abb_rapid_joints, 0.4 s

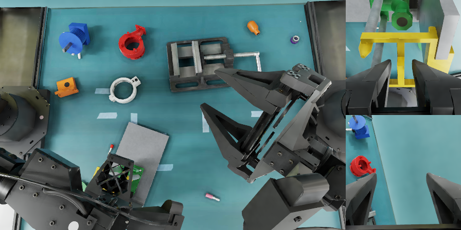R joints 33 -6 11 -75 77 37, -43 -49 375, 65 71 -26, 58 -24 78, 53. L joints -28 14 -8 -1 99 -8, -182 140 196, 9 23 -97, -94 35 0, 22. Camera -142 2 673, 23 2 -97, -1 -100 -2
T_ROB_R: MoveAbsJ [33.4,-6.5,11.0,-74.8,77.0,36.6], vmax, fine, tool0;
T_ROB_R: g_MoveTo 53.4;
T_ROB_L: MoveAbsJ [-28.3,13.6,-8.4,-1.3,98.5,-8.5], vmax, fine, tool0;
T_ROB_L: g_MoveTo 22.3;

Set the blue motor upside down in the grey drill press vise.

T_ROB_R: g_MoveTo 54.1;
T_ROB_L: MoveAbsJ [-28.1,14.2,-13.8,-1.4,103.3,-8.9], vmax, fine, tool0;
T_ROB_L: g_MoveTo 23.0;
